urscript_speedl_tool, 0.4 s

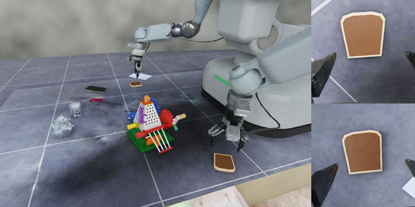R -145 516 1387, -17 99 -4, -22 0 97, 96. L 268 518 580, -4 100 2, -97 -4 24, 96. Camera 584, 0 48 88, 100 0 0

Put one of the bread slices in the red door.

speedl(in_tool([0.000, 0.000, 0.000, 0.00, 0.00, 0.00]), a=5) # right
rq_move(12) # right
speedl(in_tool([0.009, -0.017, 0.022, 0.07, 0.01, -0.07]), a=5) # left
rq_move(14) # left
